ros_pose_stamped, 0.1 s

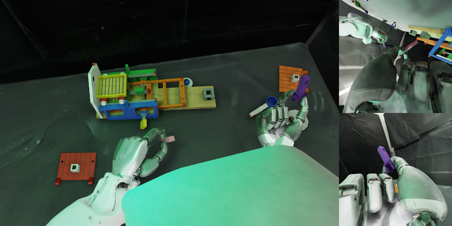R 425 -347 179, 51 -49 71, -86 -33 39, 25, tips -45 -78 198, -44 -112 198, -25 -78 97, -5 -81 92, 14 -86 82. L 393 30 106, 39 -80 -46, 89 20 41, 3, tips -40 88 190, -41 99 190, -27 76 99, -5 78 94, 13 84 84. Camera 159 60 799, 41 -7 -91, -17 -98 0
right_pose: {position: {x: 0.4254, y: -0.3465, z: 0.1787}, orientation: {x: 0.381, y: -0.034, z: 0.721, w: 0.578}}
right_gripper: {position: 0.0247}
right_thumb: {thumb_x: -0.0455, thumb_y: -0.0780, thumb_z: 0.1976}
right_index: {index_x: -0.0442, index_y: -0.1121, index_z: 0.1982}
right_middle: {middle_x: -0.0252, middle_y: -0.0780, middle_z: 0.0969}
right_ring: {ring_x: -0.0047, ring_y: -0.0809, ring_z: 0.0915}
right_little: {little_x: 0.0136, little_y: -0.0863, little_z: 0.0817}
left_pose: {position: {x: 0.3931, y: 0.0303, z: 0.1059}, orientation: {x: 0.610, y: 0.597, z: -0.166, w: 0.494}}
left_gripper: {position: 0.0033}
left_thumb: {thumb_x: -0.0403, thumb_y: 0.0876, thumb_z: 0.1897}
left_index: {index_x: -0.0413, index_y: 0.0986, index_z: 0.1897}
left_middle: {middle_x: -0.0265, middle_y: 0.0761, middle_z: 0.0986}
left_ring: {ring_x: -0.0055, ring_y: 0.0784, ring_z: 0.0940}
left_little: {little_x: 0.0128, little_y: 0.0842, little_z: 0.0839}

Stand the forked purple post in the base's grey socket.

right_pose: {position: {x: 0.4320, y: -0.3409, z: 0.1845}, orientation: {x: 0.335, y: 0.031, z: 0.734, w: 0.590}}
right_gripper: {position: 0.0075}
right_thumb: {thumb_x: -0.0455, thumb_y: -0.0779, thumb_z: 0.1977}
right_middle: {middle_x: -0.0252, middle_y: -0.0781, middle_z: 0.0968}
left_pose: {position: {x: 0.3932, y: 0.0303, z: 0.1060}, orientation: {x: 0.610, y: 0.598, z: -0.165, w: 0.494}}
left_gripper: {position: 0.0000}
left_thumb: {thumb_x: -0.0404, thumb_y: 0.0875, thumb_z: 0.1897}
left_index: {index_x: -0.0413, index_y: 0.0987, index_z: 0.1897}
left_little: {little_x: 0.0128, little_y: 0.0843, little_z: 0.0838}
